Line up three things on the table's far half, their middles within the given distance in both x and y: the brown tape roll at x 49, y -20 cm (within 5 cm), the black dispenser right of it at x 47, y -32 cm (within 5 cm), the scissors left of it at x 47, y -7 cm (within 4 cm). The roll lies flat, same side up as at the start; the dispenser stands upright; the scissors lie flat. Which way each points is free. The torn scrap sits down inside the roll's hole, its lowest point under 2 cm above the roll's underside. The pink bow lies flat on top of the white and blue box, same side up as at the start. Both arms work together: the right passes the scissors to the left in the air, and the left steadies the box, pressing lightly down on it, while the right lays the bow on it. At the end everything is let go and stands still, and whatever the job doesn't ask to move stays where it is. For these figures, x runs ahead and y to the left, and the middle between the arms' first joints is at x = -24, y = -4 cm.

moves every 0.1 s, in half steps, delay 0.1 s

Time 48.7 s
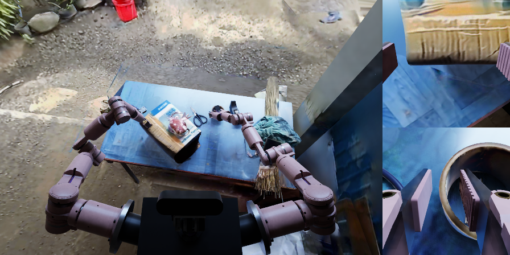C561 R536809453476574563593499537025e587735343 L440767410519594530570509429080e382725353

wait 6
R502484499
R503468495
R504452492
R505442488
R514438467
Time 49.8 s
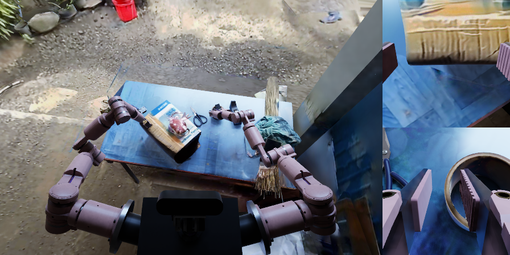C561 R536799450475574562593500537025e591739341 L440767410519594530570509429080e382725353

R521442447
R526456434
R525466430
R523474440
R519478448
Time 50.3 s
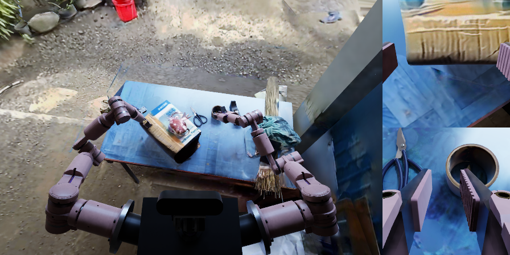C561 R542787434476574563593500537025e602747336 L440767410519594530570509429080e382725353

R515484462
R511488473
R506494485
hold
hold
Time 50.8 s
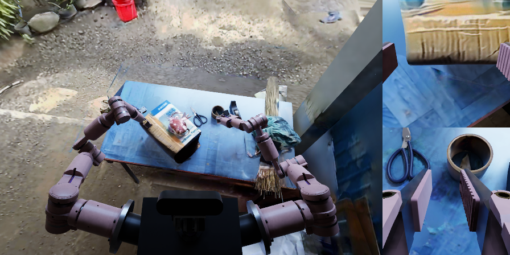C561 R544784428476574563593500537025e606749333 L440767410519594530570509429080e382725353

hold
hold
R500500500500500500540
R500500500500500500540
R500500500500500500540
R500500500500500500526
